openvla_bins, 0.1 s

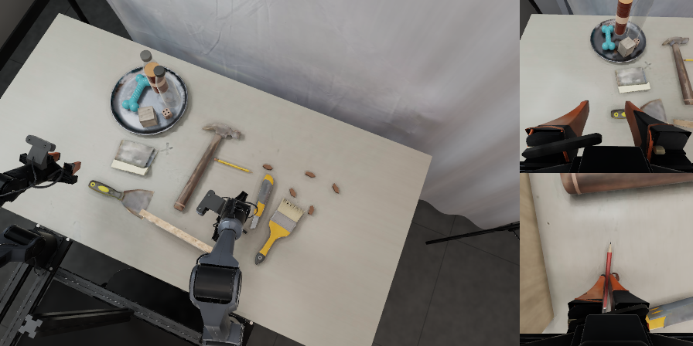R -99 137 1241, -17 18 97, 53 -81 25, 6. L -540 -33 1139, 24 -29 93, 92 38 -12, 60. Camera 1242, 0 -29 -96

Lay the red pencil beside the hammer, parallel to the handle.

128 125 118 128 128 128 0 128 128 128 128 128 128 154
